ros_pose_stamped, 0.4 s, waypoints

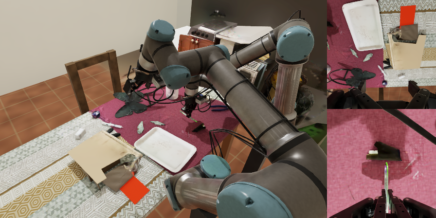R 391 6 57, 0 1 -100, -1 100 1, 8. L 371 378 415, 46 2 -89, -1 100 2, 88. Camera -199 759 875, 57 -52 -63, -67 -74 0
right_pose: {position: {x: 0.3912, y: 0.0063, z: 0.0574}, orientation: {x: -0.003, y: 1.000, z: 0.003, w: 0.001}}
right_gripper: {position: 0.0076}
left_pose: {position: {x: 0.3709, y: 0.3780, z: 0.4149}, orientation: {x: -0.005, y: 0.972, z: 0.010, w: 0.236}}
left_gripper: {position: 0.0876}

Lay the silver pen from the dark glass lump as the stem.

right_pose: {position: {x: 0.3895, y: 0.0049, z: 0.0353}, orientation: {x: -0.004, y: 1.000, z: 0.003, w: 0.001}}
right_gripper: {position: 0.0000}
